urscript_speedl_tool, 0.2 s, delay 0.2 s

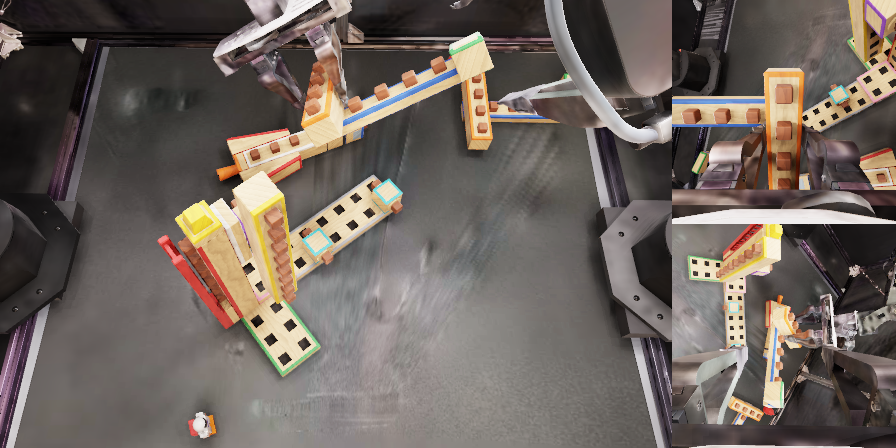R 96 250 230, -59 78 23, -49 -57 66, 61. L -10 484 367, 48 78 -40, -88 45 -17, 31. Camera 729, 0 91 41, 100 0 0

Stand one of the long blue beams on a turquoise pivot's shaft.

speedl(in_tool([0.030, -0.044, 0.139, -0.04, 0.04, -0.16]), a=5) # right
rq_move(27) # right
speedl(in_tool([0.149, -0.041, 0.009, 0.07, 0.31, 0.00]), a=5) # left
rq_move(255) # left
